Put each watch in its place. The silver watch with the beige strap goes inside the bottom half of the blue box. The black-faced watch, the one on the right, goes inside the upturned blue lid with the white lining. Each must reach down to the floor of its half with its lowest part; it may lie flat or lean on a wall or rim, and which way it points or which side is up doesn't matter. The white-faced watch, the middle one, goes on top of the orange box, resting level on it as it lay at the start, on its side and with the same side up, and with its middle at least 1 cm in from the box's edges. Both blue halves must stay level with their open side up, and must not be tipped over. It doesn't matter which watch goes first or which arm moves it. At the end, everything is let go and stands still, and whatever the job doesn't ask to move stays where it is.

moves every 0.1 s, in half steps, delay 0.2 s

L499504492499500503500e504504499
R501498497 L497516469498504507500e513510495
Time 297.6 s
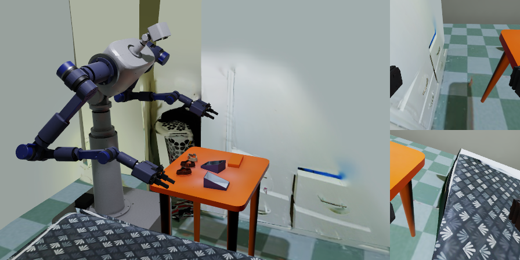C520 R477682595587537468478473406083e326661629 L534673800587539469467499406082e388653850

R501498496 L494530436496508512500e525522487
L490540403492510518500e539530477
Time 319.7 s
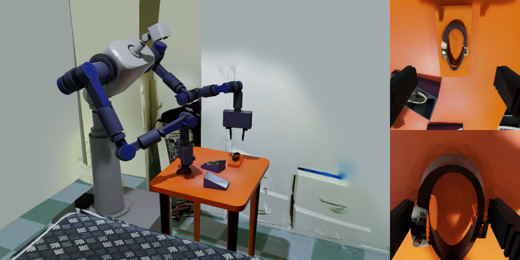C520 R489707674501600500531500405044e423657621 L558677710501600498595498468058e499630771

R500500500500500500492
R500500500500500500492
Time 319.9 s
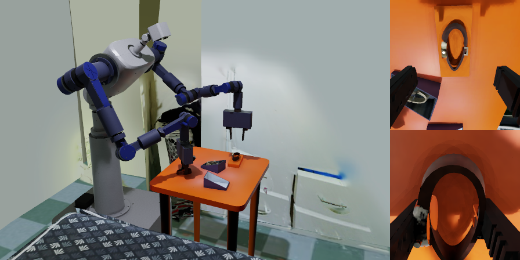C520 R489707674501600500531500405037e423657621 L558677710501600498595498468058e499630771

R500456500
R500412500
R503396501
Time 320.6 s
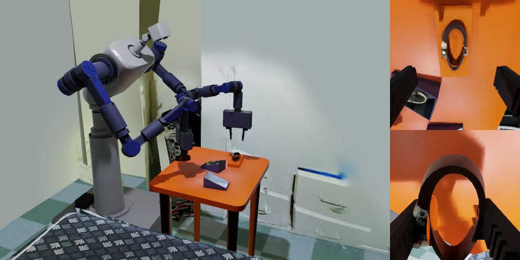C520 R488686673500600499531499405037e430652621 L558677710501600498595498468058e499630771

Re503496490
hold
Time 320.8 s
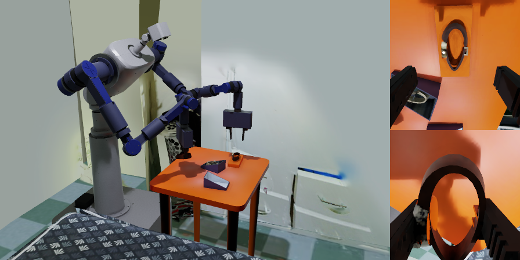C520 R488685674500600500531500405037e431651621 L558677710501600498595498468058e499630771

hold
hold
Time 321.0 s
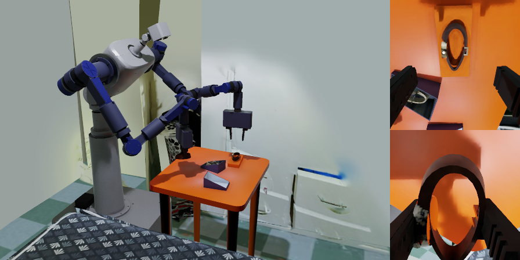C520 R488685674500600500531500405037e431651621 L558677710501600498595498468058e499630771

R514502493500506500490e504496499
R552506475500520500490e515488499
R594508449501536497490e530476500
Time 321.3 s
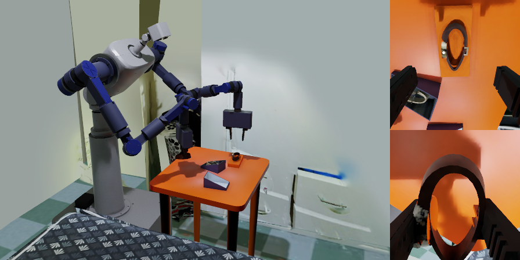C520 R488685674500600500530500405037e432651621 L558677710501600498595498468058e499630771

R622510426501548497490e539466501
R627512409499554498490e546460504
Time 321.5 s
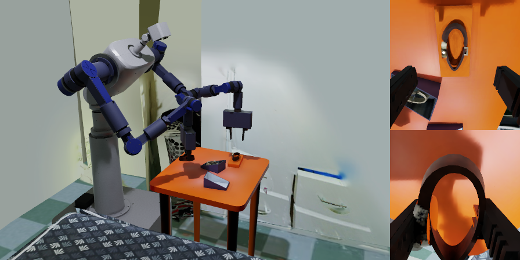C520 R496687669500600499521499402037e434649621 L558677710501600498595498468058e499630771

R617514406500554500490e546456504
R593514415503546501490e539458503
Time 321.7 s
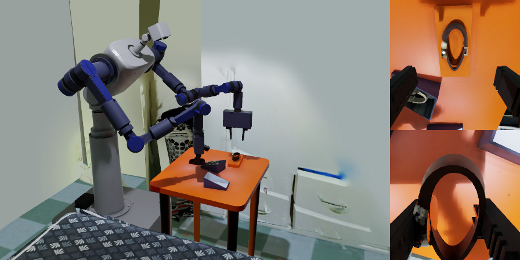C520 R509688661500600499502499400037e438646621 L558677710501600498595498468058e499630771

R569510432503536501490e533466503
R537506461500520500490e520478501
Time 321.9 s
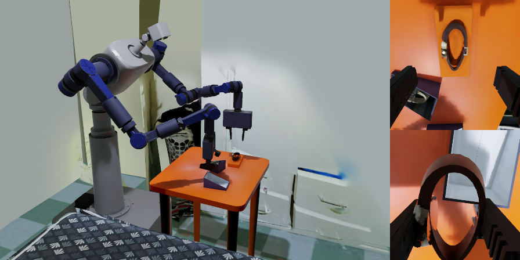C520 R521690651500600500482500402037e442641622 L558677710501600498595498468058e499630771

R514502486500508500490e508490499
R503498497
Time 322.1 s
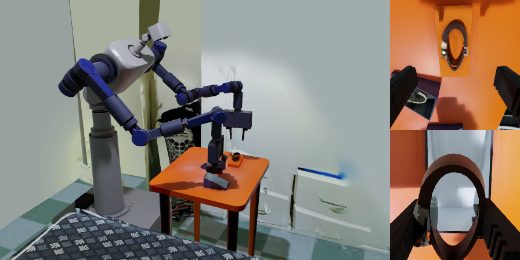C520 R527691644500600500471500404037e445638622 L558677710501600498595498468058e499630771

hold
hold
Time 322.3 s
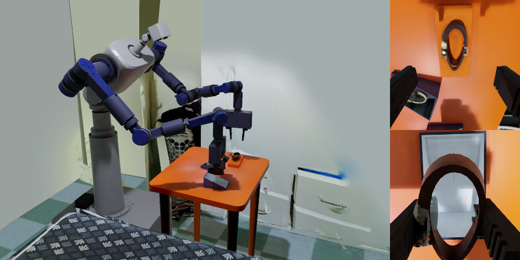C520 R528691643500600500469500405037e446638622 L558677710501600498595498468058e499630771

hold
R506510498
R509520497500498500490
R510524498
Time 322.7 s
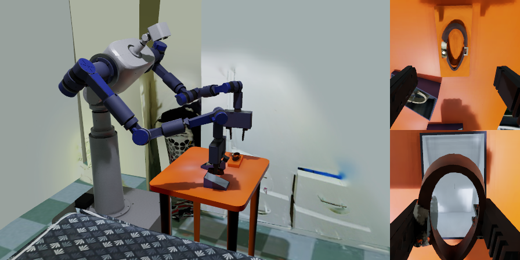C520 R528692643500600500469500405037e446637622 L558677710501600498595498468058e499630771

R508524499500496500490
R504524499
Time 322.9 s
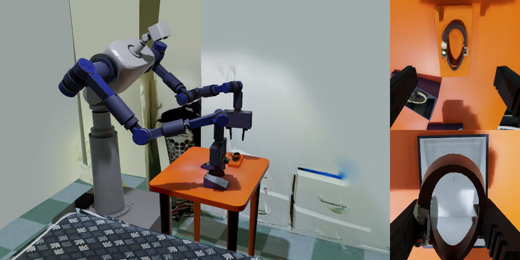C520 R529694643500600500469500405037e446637622 L558677710501600498595498468058e499630771

R502524499
R500526500
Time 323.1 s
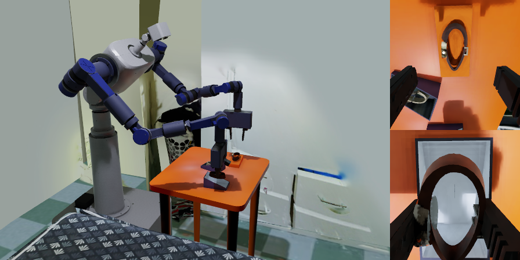C520 R530696643500600500471500404037e446637622 L558677710501600498595498468058e499630771

R500526500
R500526500
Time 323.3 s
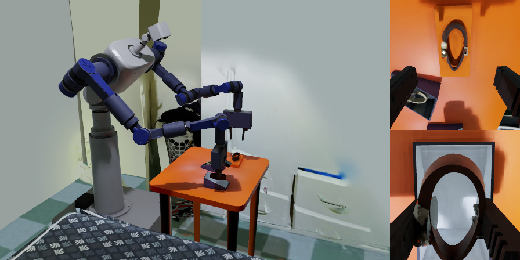C520 R530698643500600500471500404037e446637623 L558677710501600498595498468058e499630771

R500524500
R500522500
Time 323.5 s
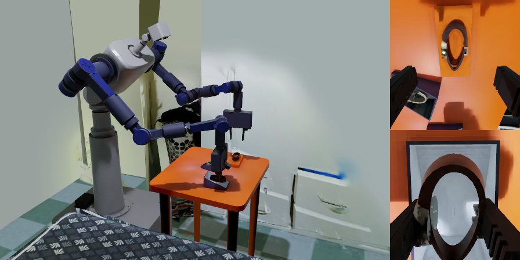C520 R530701642500600500471500404037e446638623 L558677710501600498595498468058e499630771

R500520500
R500512500500500500514
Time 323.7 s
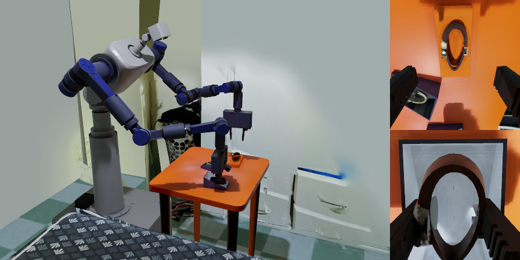C520 R530704642500600500471500404037e445638623 L558677710501600498595498468058e499630771

R500504500500500500508
hold
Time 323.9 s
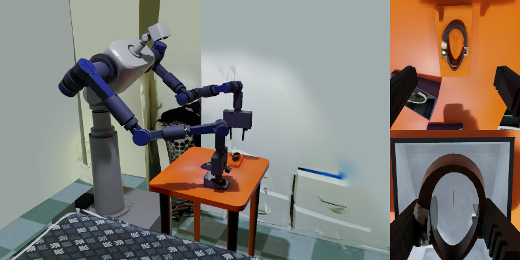C520 R530705642500600500471500404040e445638624 L558677710501600498595498468058e499630771

hold
hold
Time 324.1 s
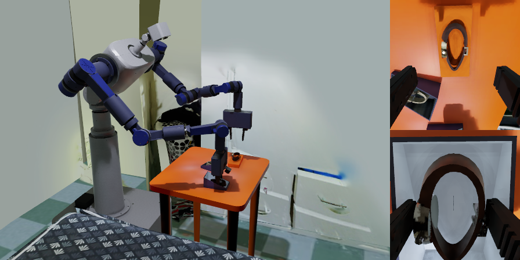C520 R530706642500600500471500404047e445639624 L558677710501600498595498468058e499630771

hold
hold
